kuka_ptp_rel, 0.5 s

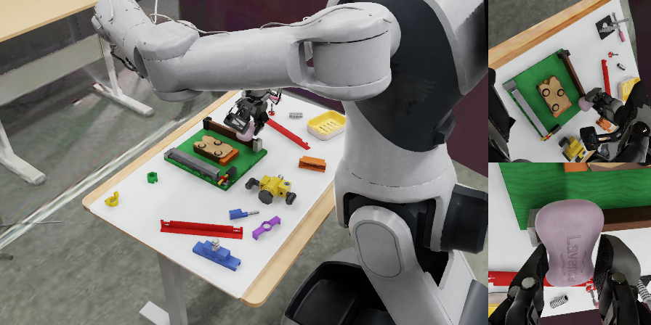R joints -30 -62 7 -87 -49 -23 74, 398 -99 78, 14 0 -99, 99 -4 14, 45. L joints 3 -68 -8 -51 -21 -4 -52, 613 41 313, 27 -64 -72, -42 -75 51, 108. Camera -219 846 883, 43 -64 -64, -83 -56 0

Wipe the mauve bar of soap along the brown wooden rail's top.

R: PTP_REL {A1 0.22, A2 -0.35, A3 -2.54, A4 0.87, A5 -1.87, A6 1.50, A7 -2.43}
R: GRIP(0.2)
L: GRIP(109.2)
